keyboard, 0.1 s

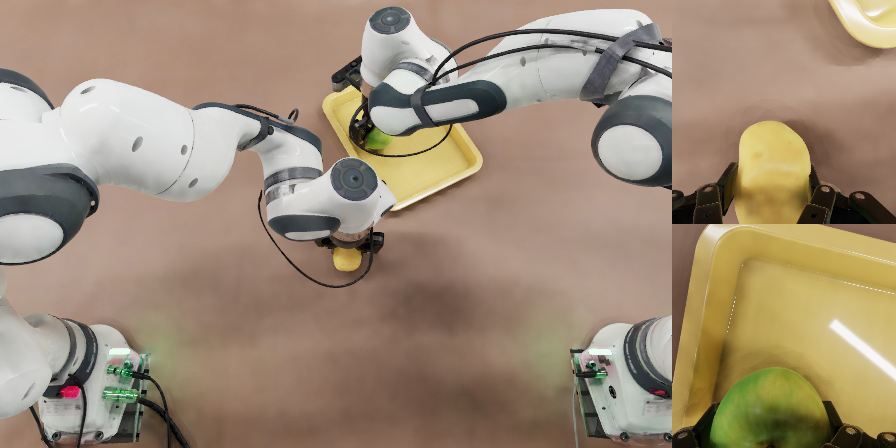R 72 1001 599, -1 100 -3, 74 2 67, 78. L 5 999 315, -1 100 -2, 99 1 -12, 54. Camera 1029, -2 94 35, 100 2 0

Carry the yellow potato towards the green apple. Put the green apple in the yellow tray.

R> z6 L> s1 z30
